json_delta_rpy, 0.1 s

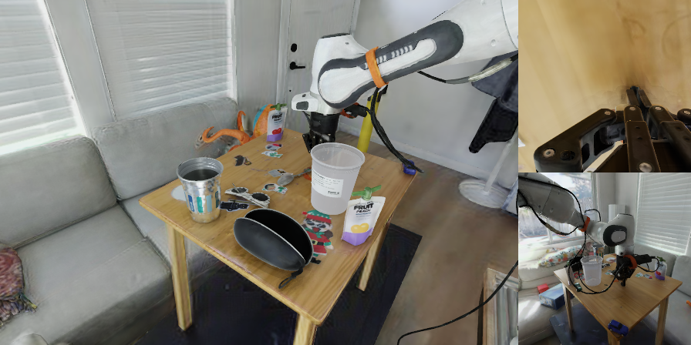R 602 -119 13, -1 -1 -100, -93 36 0, 6. Camera 338 592 441, 47 -71 -53, -83 -56 1

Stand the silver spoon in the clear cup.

{"arm": {"position": {"x": -0.3, "y": 0.6, "z": 15.8}, "rotation": {"roll": -0.9, "pitch": 0.4, "yaw": 0.1}, "grip": 0.00}}
